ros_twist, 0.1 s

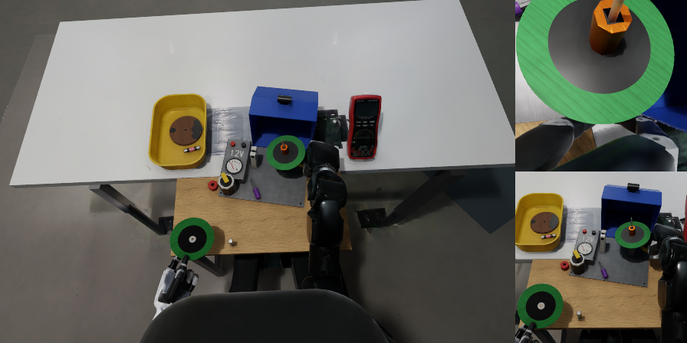R 531 -115 56, 25 29 -92, 95 -24 18, 0, tips -6 97 165, -6 127 173, -16 96 119, -34 97 119, -51 98 109. L 282 189 98, 75 -54 38, 60 32 -73, 2, tips -13 103 167, -14 135 174, 1 103 122, 22 107 121, 38 109 117. Camera 154 -11 853, 40 3 -91, -2 -100 -5

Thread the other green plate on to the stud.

right_twist: {linear: {x: 0.000, y: 0.000, z: 0.000}, angular: {x: 0.00, y: 0.00, z: 0.00}}
right_gripper: {position: 0.000}
right_thumb: {thumb_x: 0.000, thumb_y: 0.000, thumb_z: 0.000}
right_index: {index_x: 0.000, index_y: 0.000, index_z: 0.000}
right_middle: {middle_x: 0.000, middle_y: 0.000, middle_z: 0.000}
right_ring: {ring_x: 0.000, ring_y: 0.000, ring_z: 0.000}
right_little: {little_x: 0.000, little_y: 0.000, little_z: 0.000}
left_twist: {linear: {x: 0.013, y: -0.024, z: 0.058}, angular: {x: 0.54, y: -0.51, z: 0.01}}
left_gripper: {position: 0.000}
left_thumb: {thumb_x: 0.000, thumb_y: 0.000, thumb_z: 0.000}
left_index: {index_x: 0.000, index_y: 0.000, index_z: 0.000}
left_middle: {middle_x: 0.000, middle_y: 0.000, middle_z: 0.000}
left_ring: {ring_x: 0.000, ring_y: 0.000, ring_z: 0.000}
left_little: {little_x: 0.000, little_y: 0.000, little_z: 0.000}
